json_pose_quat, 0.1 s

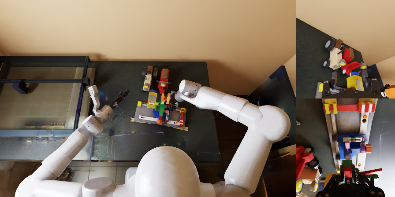R 472 -77 158, 7 23 -97, -98 17 -3, 14. L 515 188 231, 82 -48 -30, -11 -65 76, 56. Camera 36 52 1191, 42 0 -91, 0 -100 0
{"right": {"position": [0.472, -0.077, 0.158], "rotation": [0.104, -0.639, 0.759, 0.066], "gripper": 0.014}, "left": {"position": [0.515, 0.188, 0.231], "rotation": [0.392, 0.791, 0.153, 0.444], "gripper": 0.056}}

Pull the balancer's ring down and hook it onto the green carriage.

{"right": {"position": [0.472, -0.077, 0.160], "rotation": [0.107, -0.640, 0.759, 0.064], "gripper": 0.026}, "left": {"gripper": 0.057}}
